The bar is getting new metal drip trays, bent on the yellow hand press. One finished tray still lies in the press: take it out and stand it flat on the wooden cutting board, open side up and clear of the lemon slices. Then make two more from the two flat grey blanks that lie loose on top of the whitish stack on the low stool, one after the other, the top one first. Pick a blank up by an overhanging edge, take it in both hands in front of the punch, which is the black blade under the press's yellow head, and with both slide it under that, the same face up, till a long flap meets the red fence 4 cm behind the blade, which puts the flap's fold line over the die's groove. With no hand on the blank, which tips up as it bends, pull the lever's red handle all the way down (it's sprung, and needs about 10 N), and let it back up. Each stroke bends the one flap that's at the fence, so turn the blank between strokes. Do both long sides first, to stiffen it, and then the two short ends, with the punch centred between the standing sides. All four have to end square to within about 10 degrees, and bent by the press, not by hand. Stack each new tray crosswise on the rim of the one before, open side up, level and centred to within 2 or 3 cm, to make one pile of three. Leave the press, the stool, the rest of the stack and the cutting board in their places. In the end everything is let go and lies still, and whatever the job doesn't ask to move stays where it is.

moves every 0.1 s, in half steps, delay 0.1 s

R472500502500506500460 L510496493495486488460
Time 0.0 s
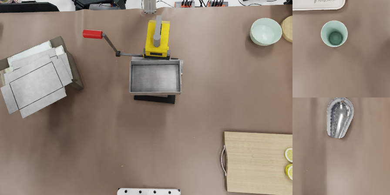C576 R703655277505599509600496496088 L293659294499600508600501500088

R444498503500512500460 L519492487491472477460
R390496507502524500460 L539484476481444453460
R346494509502532498490 L554478467472422436490
R310494512504540498465 L568472462463404422460
R288494511504546498481 L576470459455394413474
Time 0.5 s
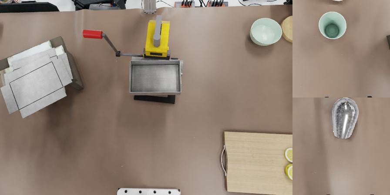C576 R692655278506599509599495488056 L297658291514599502597485520055

R278494512504548498495 L578468461450390411487
R276492512504548498500 L578468465446390411488
R274492512504548498500 L578468467440390411500
R272492512504548498500 L578472467434390412500
R270492510506548498500 L580474467430392410500
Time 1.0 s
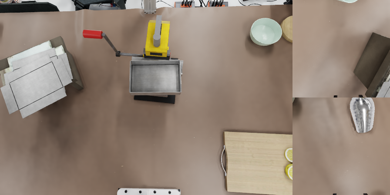C576 R660654280509599509593494464044 L309654285558582499556461573035

R268492510506548498500 L582476469424394410500
R268492510506548498500 L586478469420396411500
R268492510504550498500 L586480469417400413500
R266492510504550500500 L592482468411402415500
R266492510504550500500 L594486470407406416500
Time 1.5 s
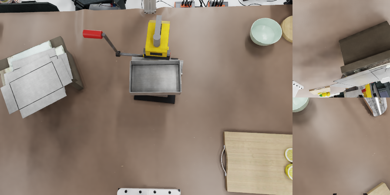C576 R625653282513599508581494442043 L322651279586549513493485599035

R266492510504550500500 L600490470403408418500
R266490510504550498500 L604494470399410418500
R268490510504550498500 L610498469395414422500
R268492510504550498500 L616502469393416422500
R268492510504548498500 L626508468391416425500
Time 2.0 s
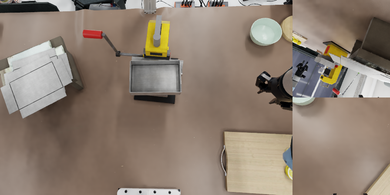C576 R590652284515599507563495422043 L339649274589523538455546577035

R268492510504548498500 L634512468389418427500
R270492510504548498500 L644518467391418427500
R272490510504548498500 L652524469395420428500
R272490510504548498500 L643526471410426433500
R270490510504548498500 L631526474424434441500
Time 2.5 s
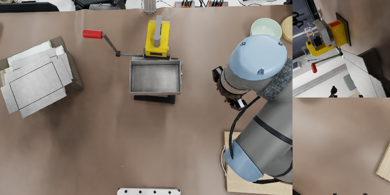C576 R556651286518598504541496409043 L360652270575519563463591517035

R268490510504550498500 L597520478447450457500
R268490510506550498500 L567514484464466470500
R268490510506550498500 L539506490481480483500
R268490510504550498500 L522502495491490491500
R294492509504544498500 L510500497496496496500
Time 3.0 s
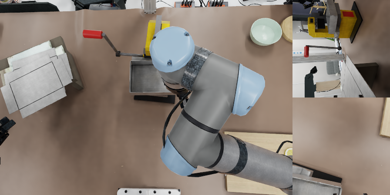C576 R521650288520598502517498401043 L374654267563523575484597484035

R322492507504536498500 L506500500
R376494504502526498500
R420496501502516500500
R456496501500508500500
R478498499
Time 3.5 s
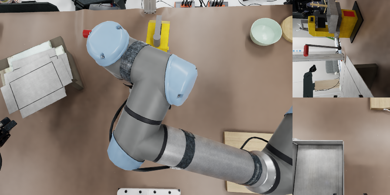C576 R497649289521598499498500400043 L375655267562523575485597482036

R488498499
R494498498
R496500498
hold
hold
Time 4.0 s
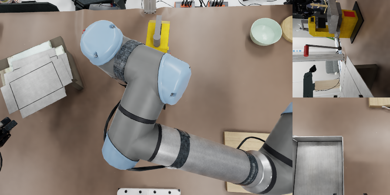C576 R496649289521598499498499400043 L375655267562523575485597482036

hold
hold
R508518505500500500488 L500506500504494498500
R517538511500500500488 L504514500506490496500
R525566515500500500488 L508526502512480493500
R533588516 L510540501514472493500
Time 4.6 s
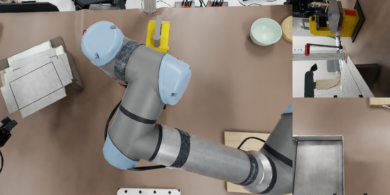C576 R496650290521598499498499400040 L375655267561522576486598483036

R531594512500498500494 L512548501517466491500
R528594506 L514554501519462491500
R524580505 L514556501519460489500
R520568503 L514558501519458489500
R514546501 L512552499517462489500
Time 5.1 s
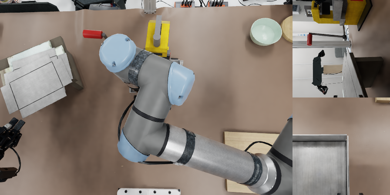C576 R500664291520598499499499400031 L378662268546510588495600492036

R510530501 L512546499515466491500
R506516500500502498468 L508534498510476493500
R504506500500502498468 L504524498506486498500
R504504500500502498468 L502514498502492500500
L500508498
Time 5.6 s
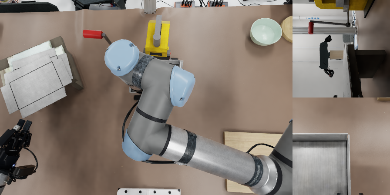C576 R501667291520598499499499400027 L379667269534503594499600498036

R502500502502500500477 L500506498
R502500502502500500493 L500504498
L500504498
hold
hold
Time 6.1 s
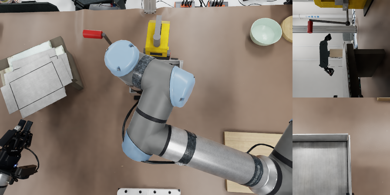C576 R501667291521598500498500400003 L379667268532503595499600498036

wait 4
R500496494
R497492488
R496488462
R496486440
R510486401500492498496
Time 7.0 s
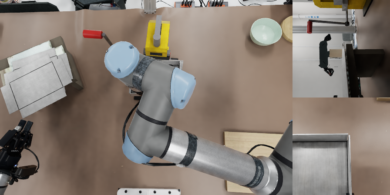C576 R501666289521598500499500400003 L379668268533503595499600498036

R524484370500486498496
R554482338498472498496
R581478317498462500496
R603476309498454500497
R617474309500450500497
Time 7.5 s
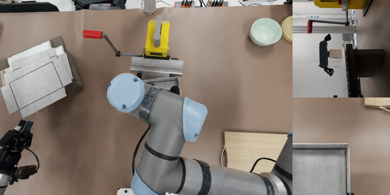C576 R507664267521598502511500401000 L379668268533503595499600498036

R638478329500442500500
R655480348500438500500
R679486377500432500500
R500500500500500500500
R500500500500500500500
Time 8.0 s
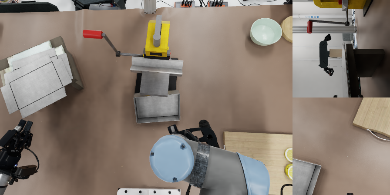C576 R526661245519598508537500407000 L379668268532503595499600498036

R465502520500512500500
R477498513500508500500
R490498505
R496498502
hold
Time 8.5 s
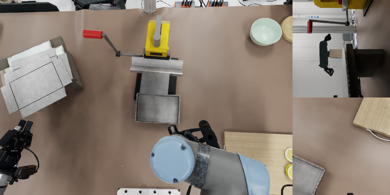C576 R524662246519598507535500406000 L379668268532503595499600498036

hold
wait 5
R483522515502508500536
R466542528504518500536
R435578554508532502536
R410608576512544501536
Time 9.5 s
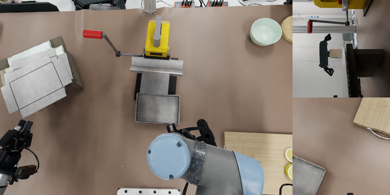C576 R522664248520598507532500405004 L379668268532503595499600498036

R389634593514554501527
R376650604516560501512
R386638595514556501500
R399624586512550501500
R430586560508536502500
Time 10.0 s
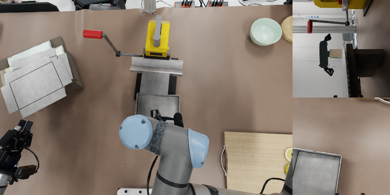C576 R506683261522597508505507400036 L379668268532503595499600498036

R456554539506522500500
R477530519504512500500
R489514509
R494506504
R496502502
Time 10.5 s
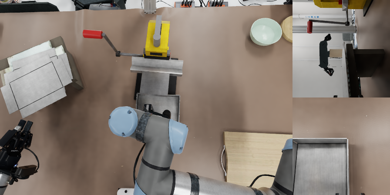C576 R500691267523597508493510401036 L379668268532503595499600498036

hold
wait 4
R502512496
R506522498
R510540499
R516558501498498500500
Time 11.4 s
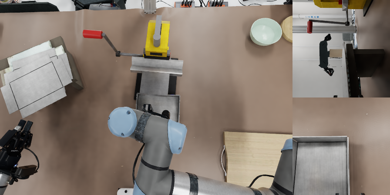C576 R499692267522597509493511401036 L379668268532503595499600498036

R518568503
R518572505
R516564503
R514554503
R512538501
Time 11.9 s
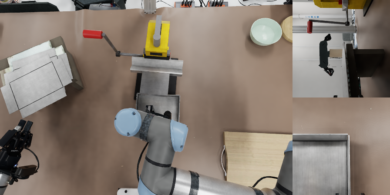C576 R501701267522597508494510401036 L379668268532503595499600498036

R508524502
R506514500500502500464
R504506500500502500464
R504504500500502500464
R504502500
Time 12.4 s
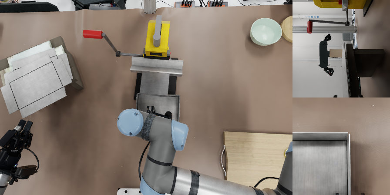C576 R502705267522597508494510401031 L379668268532503595499600498036

R504502500500500500473
R502502500500500500488
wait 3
R502496500496500500496
R502490498492500500496
R502478494486500501496
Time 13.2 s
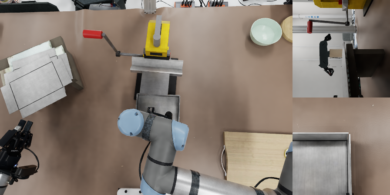C576 R502705267522597508493510401003 L379668268532503595499600498036

R503466490480498501496
R514454473482494501496
R527446454484490501496
R554444427488480501496
R580444405494474500496
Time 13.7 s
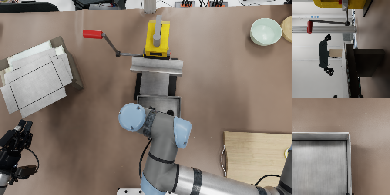C576 R504700264521598500496501400003 L379668268532503595499600498036

R610452395496460500496
R634458396498450500496
R665468406500438500496
R687478416500426500496
R700482424500420500496
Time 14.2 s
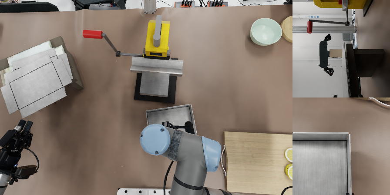C576 R521694249521598502517499401003 L379668268532503595499600498036

R706486429500416500496
R706486431500416500496
R706486431500416500496
R706486431500416500496
R708486431500414500496
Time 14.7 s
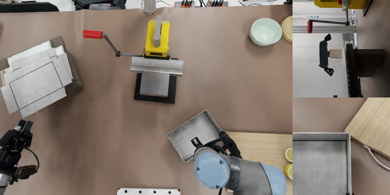C576 R552693238518598511556498417003 L379668268532503595499600498036

R708488435500414502496
R709492439500416502496
R711496447500416502496
R715502451502418500496
R716506455502418500496
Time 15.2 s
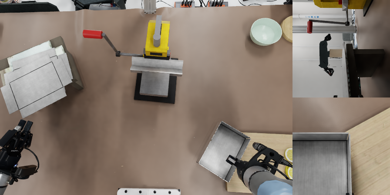C576 R584692228512598517586499450003 L379668268532503595499600498036

R714508459502420500496
R690508464500430500496
R664508470500440500496
R615504481500458500496
R573502487500474500496
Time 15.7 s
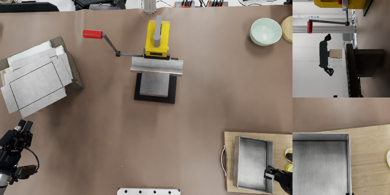C576 R614694222504598520599499486003 L379668268532503595499600498036

R540500494500486500496
R520500497500492500496
R510500499
R504500502
hold
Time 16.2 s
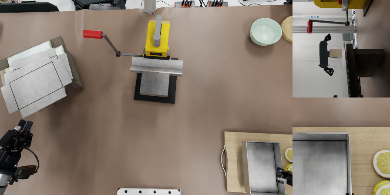C576 R621694221502598520600499495003 L379668268532503595499600498036

hold
hold
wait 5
R500506500
R500512500
R502522502500502500496
